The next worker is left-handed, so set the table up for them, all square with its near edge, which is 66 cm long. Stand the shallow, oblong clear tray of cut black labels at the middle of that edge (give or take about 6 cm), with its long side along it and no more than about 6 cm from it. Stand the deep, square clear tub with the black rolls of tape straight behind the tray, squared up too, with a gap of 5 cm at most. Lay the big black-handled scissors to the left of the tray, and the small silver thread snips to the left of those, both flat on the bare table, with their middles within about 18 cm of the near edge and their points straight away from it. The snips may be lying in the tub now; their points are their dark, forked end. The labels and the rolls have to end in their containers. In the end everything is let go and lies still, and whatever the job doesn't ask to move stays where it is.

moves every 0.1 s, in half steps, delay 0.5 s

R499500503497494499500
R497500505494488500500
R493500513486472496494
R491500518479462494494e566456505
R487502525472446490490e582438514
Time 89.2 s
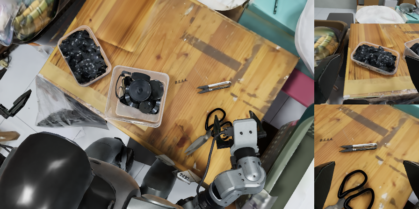C583 R529696258487557581599505513082e503684195 L394677279561525575578497438082e391686214

R482506529467434489493
R479508534466424483489
R480512529461418476492
R484512528463412468487e547416584
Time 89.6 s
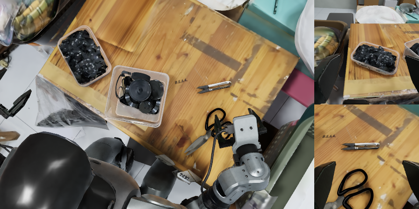C583 R529696260480562576597504522079e507682197 L394677279561525575578497438082e391686214

R487514527465410461490
R487530525471412459487
R489546524474414458491
R494570523482420455489
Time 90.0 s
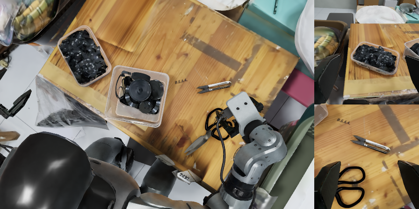C583 R525695266461577551581502559066e520670204 L394677279561525575578497438082e391686214

R499584523488424455493
R503590522496436461492
R508582525503446468495
R510560520505464475495e475502535
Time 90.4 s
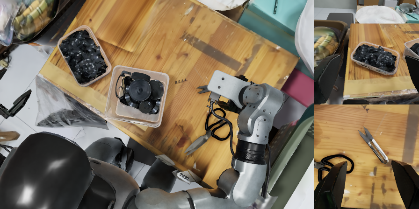C583 R522697273464592514538501592051e525658220 L394677279561525575578497438082e391686214

R507542517505474484500
R510518512503488491500
R505504509
R505492511
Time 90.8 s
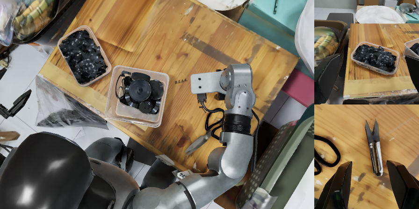C583 R519712276484599495495504600040e520659232 L394677279561525575578497438082e391686214

R504488513
R504488513
R504488513
R503492510
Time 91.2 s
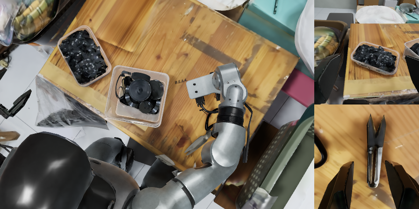C583 R520721277494600494480504598036e517660236 L394677279561525575578497438082e391686214

R502494506
R501496504
R501496504
R501496504
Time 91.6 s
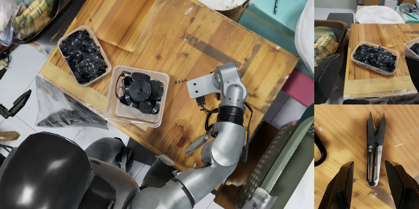C583 R520720278494600495480504598036e516660236 L394677279561525575578497438082e391686214

hold
hold
hold
hold
R500506500
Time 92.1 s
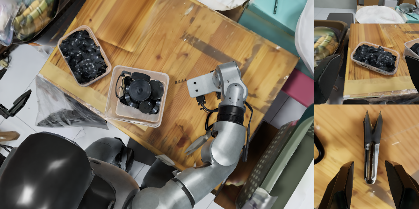C583 R520720278494600496480503598036e516659236 L394677279561525575578497438082e391686214

R498512501
R496516499
R494518500
R494520500
R495520497
R495520497
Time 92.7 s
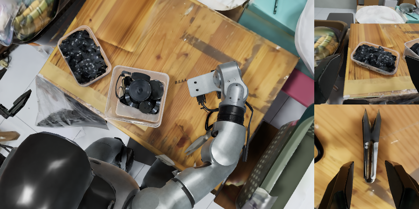C583 R521720279495600496481503598036e516660236 L394677279561525575578497438082e391686214

R497520497
R495518497
R497518497
R497518499
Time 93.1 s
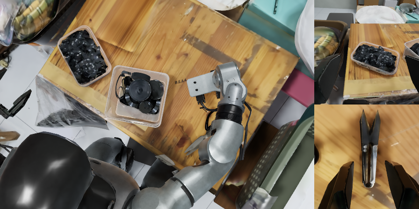C583 R520722279494600497481502598036e515660237 L394677279561525575578497438082e391686214

R497520497
R498526492
R500500500500500500500
R500500500
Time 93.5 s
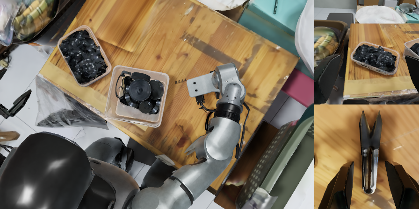C583 R520725279494600497481502598036e513661239 L394677279561525575578497438082e391686214

R494502495
R489504499
R493504498499498503464
R494504500499498503464
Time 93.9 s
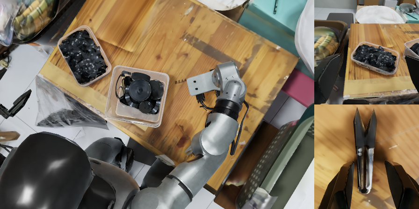C583 R521725281495600498481501598036e511661241 L394677279561525575578497438082e391686214

R493504498499498503478
R495504497500498500483e501502497
R497504497500498500483
R499502496498500501483
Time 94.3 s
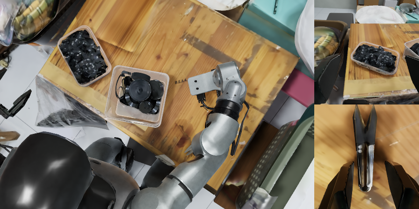C583 R521725281495600498482501598029e511661241 L394677279561525575578497438082e391686214

R499492496
R499480496
R498464501
R500452506
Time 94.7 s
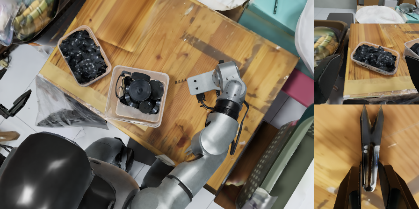C583 R521725281495600499481500598018e511660241 L394677279561525575578497438082e391686214

R498464507
R497480505
R499492503
R503494501
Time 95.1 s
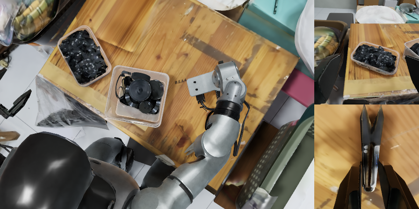C583 R520723280494600497480502598018e513660239 L394677279561525575578497438082e391686214

R504494501
R503494503
R503496503
hold
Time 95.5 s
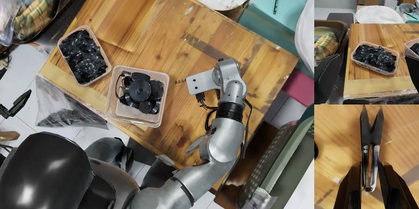C583 R520719280494600497479502598018e515659238 L394677279561525575578497438082e391686214

hold
hold
hold
R491498492502494499490
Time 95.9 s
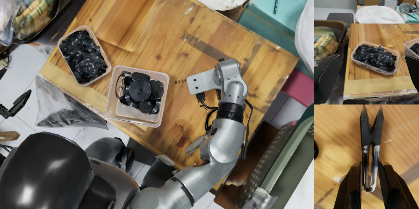C583 R520719280494600497481501598018e516659238 L394677279561525575578497438082e391686214

R483498480502490499490
R465498454500478500490
R449498436500468500490
R432498414500456500490
R420496405503450501490
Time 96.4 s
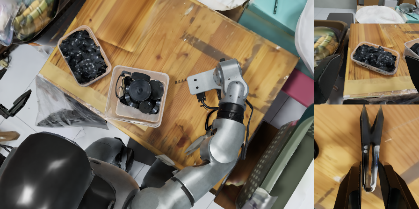C583 R520718280494600498480501598018e517659235 L394677279561525575578497438082e391686214

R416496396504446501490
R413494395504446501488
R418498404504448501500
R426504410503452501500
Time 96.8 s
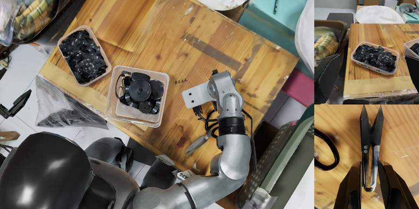C583 R514719269495600495465503594018e522659226 L394677279561525575578497438082e391686214

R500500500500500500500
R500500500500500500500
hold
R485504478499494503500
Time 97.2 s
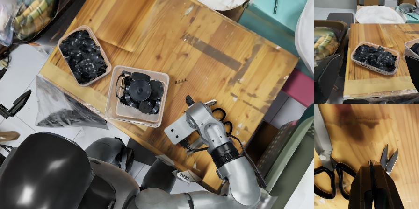C583 R502718252496600494441502581000e526657216 L394677279561525575578497438082e391686214

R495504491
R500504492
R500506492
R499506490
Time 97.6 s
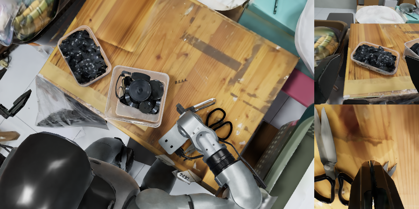C583 R499718248497600495434502576000e527657214 L394677279561525575578497438082e391686214

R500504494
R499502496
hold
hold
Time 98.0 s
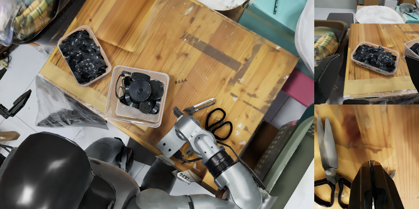C583 R498718247496600495433501574000e527657213 L394677279561525575578497438082e391686214

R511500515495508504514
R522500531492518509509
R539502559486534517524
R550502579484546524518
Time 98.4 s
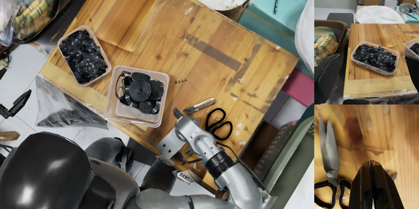C583 R498719246496600495433502574000e527657213 L394677279561525575578497438082e391686214

R545502576486544523520
R539502559488538521511
R523500533493522513506
R510496518498510507500
R502494508
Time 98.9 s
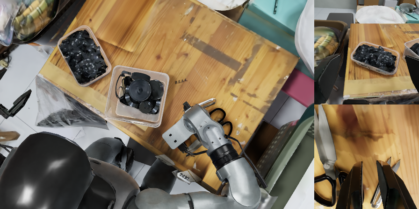C583 R503719253491599490443503582020e526657217 L394677279561525575578497438082e391686214

R497492509
R497492511
R495492512
R497494509
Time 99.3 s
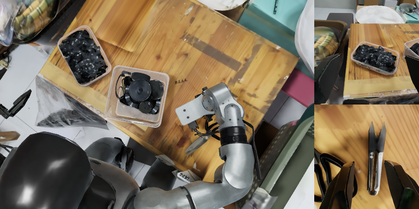C583 R509720262480597486459504591035e523659224 L394677279561525575578497438082e391686214

R497496505
hold
hold
hold
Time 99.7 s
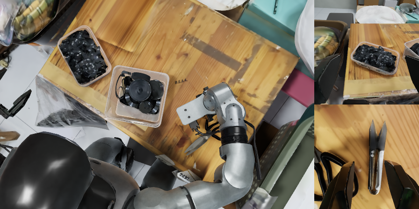C583 R509720262479597486459504591035e523659224 L394677279561525575578497438082e391686214

hold
R499506503
R499512504
R499516504500502500500
R503518501
R503518501
R503520501500500500500
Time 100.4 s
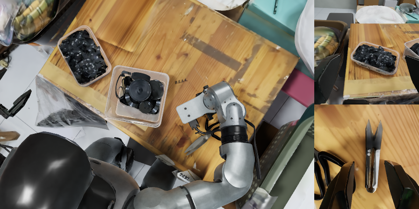C583 R509720263478597487459503591035e523659225 L394677279561525575578497438082e391686214

R504520499
R505520496
R503518495
R503520495
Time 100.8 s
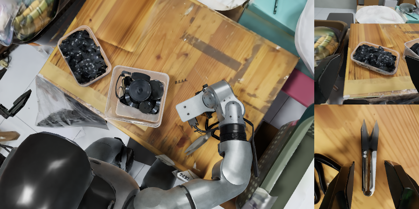C583 R508722264477597488461503592035e522661226 L394677279561525575578497438082e391686214

R503522495
R500500500500500500500
R500500500
hold
